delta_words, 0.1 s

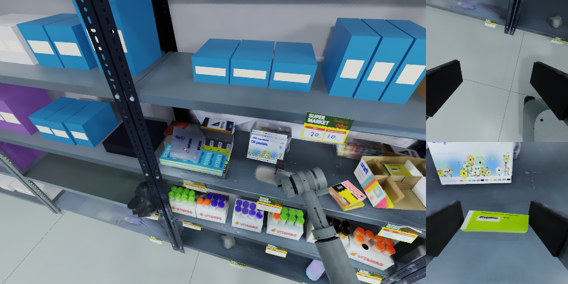R 229 629 514, 18 69 71, 95 6 -30, 83. L -398 958 170, 1 90 43, 100 1 -4, 88. Base. Camera 679, -2 67 75, 100 2 0

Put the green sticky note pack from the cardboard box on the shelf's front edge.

R left 75 down 14 away 5 tipaway 2 ccw 1 tipright 3 close 5 B500500500
